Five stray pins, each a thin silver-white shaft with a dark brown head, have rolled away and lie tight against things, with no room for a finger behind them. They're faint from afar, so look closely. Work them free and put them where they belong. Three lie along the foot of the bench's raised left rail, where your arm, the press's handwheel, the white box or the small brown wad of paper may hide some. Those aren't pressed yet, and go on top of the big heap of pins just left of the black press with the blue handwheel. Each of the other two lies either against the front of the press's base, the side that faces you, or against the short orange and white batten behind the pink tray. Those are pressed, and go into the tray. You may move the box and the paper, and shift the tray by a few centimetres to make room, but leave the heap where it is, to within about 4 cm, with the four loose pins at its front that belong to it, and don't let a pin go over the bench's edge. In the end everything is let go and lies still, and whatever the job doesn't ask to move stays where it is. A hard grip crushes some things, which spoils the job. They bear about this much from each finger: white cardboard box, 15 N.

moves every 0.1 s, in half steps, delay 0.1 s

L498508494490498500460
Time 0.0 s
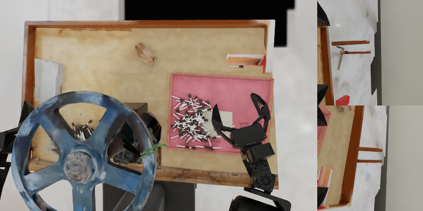C596 R529687258471526592596502529094e523681119 L395651257516523596599498484095e382685139

L496516490480496501460
L493514488482496501462
L496502494484496501478
L492512490472494503493e378456578
L479520485458490504500e336430588
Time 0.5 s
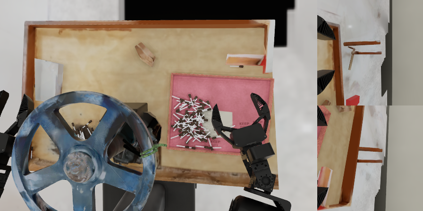C596 R529687258471526592596502529094e523681119 L395655255515535593599497485054e379684146

L473524473446488503500e302402581
L458530460436484503500e285378576
L444548449422478502500e271342567
L429564441410474504500e271310559
L419578440404470509500e292288552
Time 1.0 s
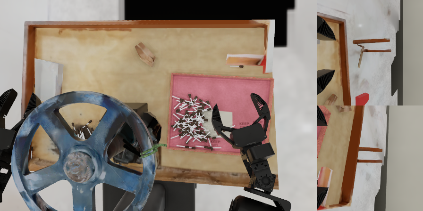C596 R529687258471526592596502529094e523681119 L401655255516547587599495484053e355671156

L415584442406466510500e334290544
L422576452420464512500e388318535
L451550472450470508500e445374527
L487532479466480502500
L493528480470478497500
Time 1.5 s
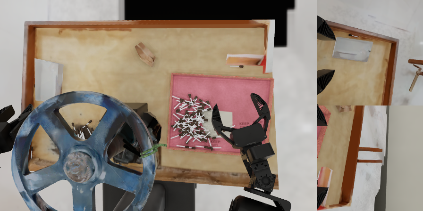C596 R529687258471526592596502529094e523681119 L390669245500586551600495508053e327637165

L493526482474474497500
L495526482478470497500
L497524484480468495500
L499524484482468495500
L499522484486466495500
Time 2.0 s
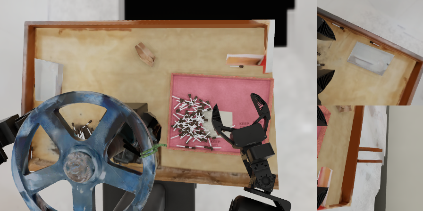C596 R529687258471526592596502529094e523681119 L390676240495596527593495536053e326625170

L503522484490464494500
L505522482492464494500
L507520482492464494500
L509520484492464494500
L509518486494464494500
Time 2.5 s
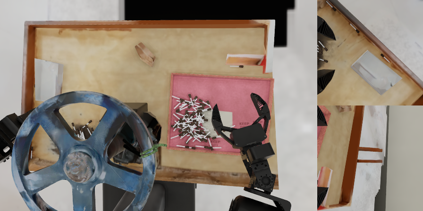C596 R529687258471526592596502529094e523681119 L390682236493598517576494565053e327622173

L509520484494464494500
L507520484494464494500
L509520484494466494500
L509520484492464494500
L509520484492464494500
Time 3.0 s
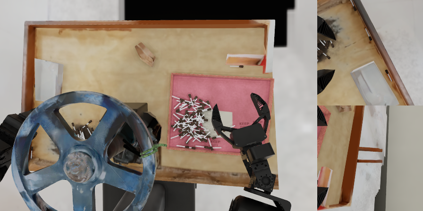C596 R529687258471526592596502529094e523681119 L392686233494599509549495587053e330623177

L507520484494464494500
L507518484494468494500e513496519
L507514488496480496500e509490516
L504506496498484498500
L506510492496480496500
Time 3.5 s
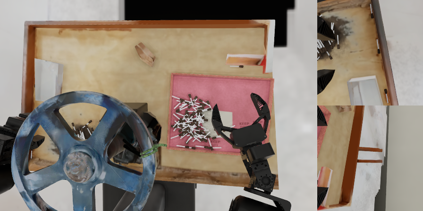C596 R529687258471526592596502529094e523681119 L393690230497600503524498597053e333624181

L506514492496476496500
L504510496498486498500
L504508496498488498500
L504510494498482496500
L504508494498488498500
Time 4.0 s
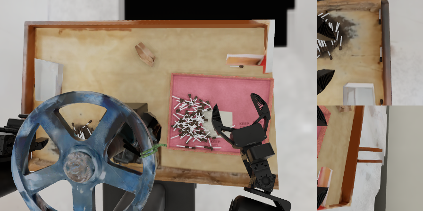C596 R529687258471526592596502529094e523681119 L394693228499600501508499600053e335626183

L502504498
hold
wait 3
L474516503
L450532506
L454528502
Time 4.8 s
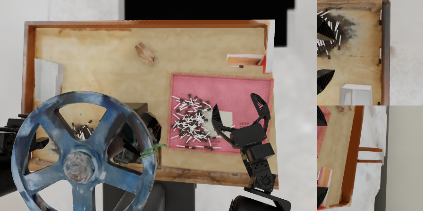C596 R529687258471526592596502529094e523681119 L391695228500600500506500600053e334627181

L456528502
L448534504
L438540503
L448540502
L452542504e486518465
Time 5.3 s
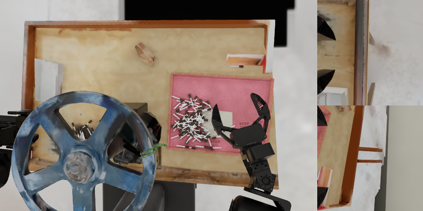C596 R529687258471526592596502529094e523681119 L379703230500600500506500600053e328628172

L466546502e493526472
L480550497
L490538496
L494526498
L496520498
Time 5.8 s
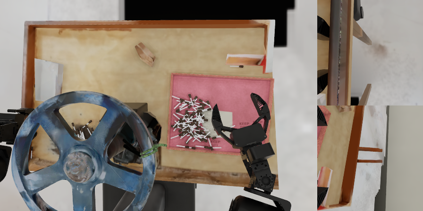C596 R529687258471526592596502529094e523681119 L373713231499600500505500600053e327632168

L496520496
L496512496500502498492e502516490
L496504496498500500492e502516490
L496502498498498500482
L496502500500498500486
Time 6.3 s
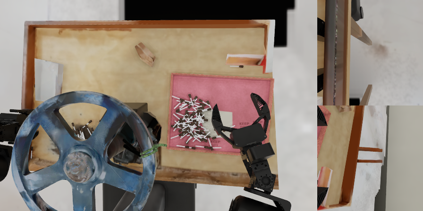C596 R529687258471526592596502529094e523681119 L373715230500600500506500600046e327634167

L496502498500500500490
L496502494500500500495
L502488494500498500495
L508474496498498500495
L516450499500500500505
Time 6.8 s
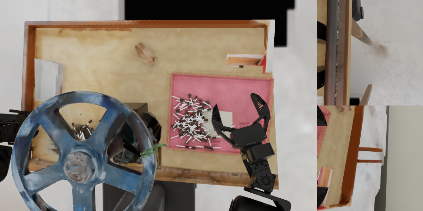C596 R529687258471526592596502529094e523681119 L373714230500600499506501600039e327634167

L520434503
L514454503
L504482506
hold
hold
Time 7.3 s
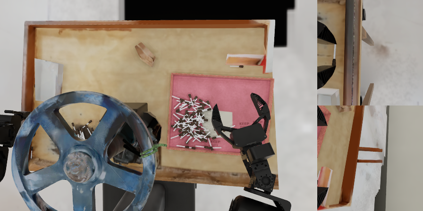C596 R529687258471526592596502529094e523681119 L376704230500600500506500600039e327632168

hold
L525498489500502494500
L553496477497506488500
L580496464497510482500
L594494460499510478500
L600494455497510478500
L598494455497510478500e520546501
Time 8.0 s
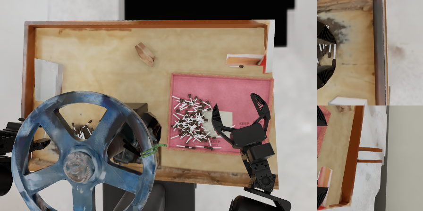C596 R529687258471526592596502529094e523681119 L392703223513599498512501599039e329635169

L584504462497510482500e522554497
L570516465497508484500
L553530473498504490500
L539540480
L523538487
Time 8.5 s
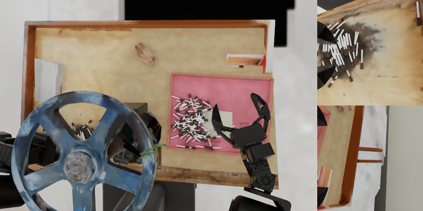C596 R529687258471526592596502529094e523681119 L410706216525597496518500598039e333644169

L512530491e512528491
L504516496500500500514e508520490
L504508494498500500514
L500502498500500500512
L500500500500500500505
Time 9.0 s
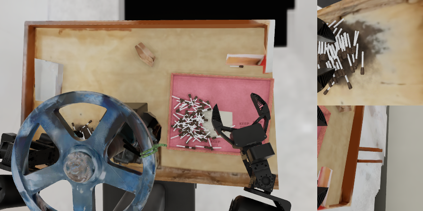C596 R529687258471526592596502529094e523681119 L412711214525597495518500598049e336648168

hold
hold
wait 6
L494476494
L488452491
L469450481504504508500
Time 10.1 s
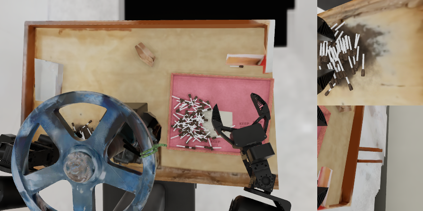C596 R529687258471526592596502529094e523681119 L411710213525597494518501598052e335648168

L452460468507508516500
L434474451507512524500
L421484444507516528500
L427490443505514526500
L438492451503512522500e471448473
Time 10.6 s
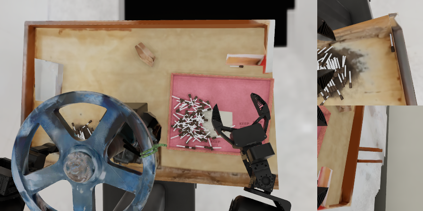C596 R529687258471526592596502529094e523681119 L396700203507600499526499596052e327636164

L469496471503506512500e483466489
L490496492
hold
hold
hold
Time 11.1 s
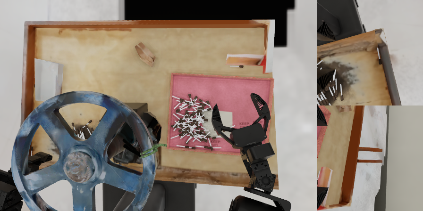C596 R529687258471526592596502529094e523681119 L390700198500600500530500595052e324630160

hold
L475510511500490500500
L449518520500480500500
L433524525500474500500
L433526525500474500500
L451518518500480502500
L463522514500486502500
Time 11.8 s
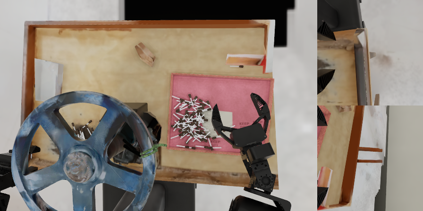C596 R529687258471526592596502529094e523681119 L378704203500600500513500599052e320626154

L467530512498488500500
L472538505498492500500
L484540503
L492534496
L496524494
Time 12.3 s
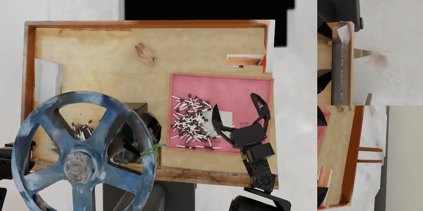C596 R529687258471526592596502529094e523681119 L371712206500600501506499600052e320625152

L498518496
L498518496
L498512498498498500492e502514492
L498504498498498500492e502514492
L498500498500498500483
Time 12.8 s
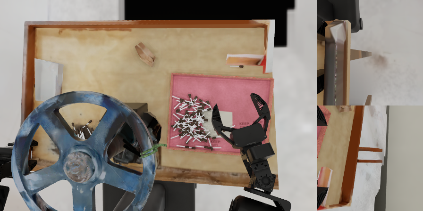C596 R529687258471526592596502529094e523681119 L371715205500600500506500600051e320627152

L498500498500500500486
L498502498500500500490
L498504498500500500495
L504488498500500500495
L510474498498500500495
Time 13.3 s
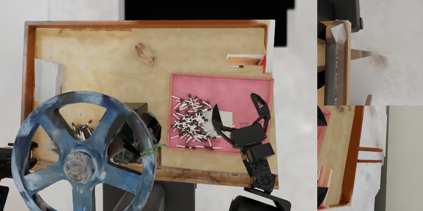C596 R529687258471526592596502529094e523681119 L371714205500600500506500600039e320627151

L518450501500500500505
L522434505
L516456503
L508486504
L502500500
